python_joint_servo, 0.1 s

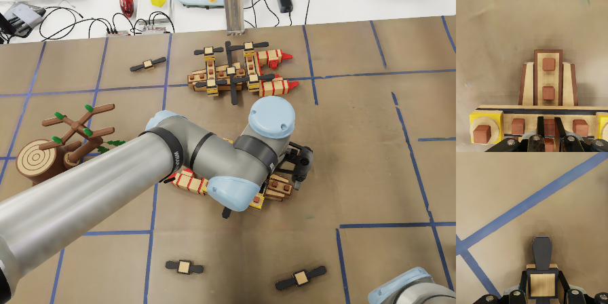R joints 26 -99 153 -144 -89 -32, 237 -543 16, 0 1 -100, -53 -85 -1, 31. L joints -123 -116 -101 -53 90 78, 432 -66 62, 0 0 -100, -94 35 0, 13. Camera 181 -18 786, 41 5 -91, -2 -100 -7
right.servo_j([0.457, -1.722, 2.669, -2.515, -1.557, -0.554])
right.gripper.move(0.031)
left.servo_j([-2.150, -2.027, -1.762, -0.928, 1.578, 1.357])
left.gripper.move(0.013)

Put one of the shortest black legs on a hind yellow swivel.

right.servo_j([0.485, -1.845, 2.635, -2.364, -1.560, -0.558])
right.gripper.move(0.000)
left.servo_j([-2.150, -2.023, -1.760, -0.934, 1.578, 1.357])
left.gripper.move(0.028)
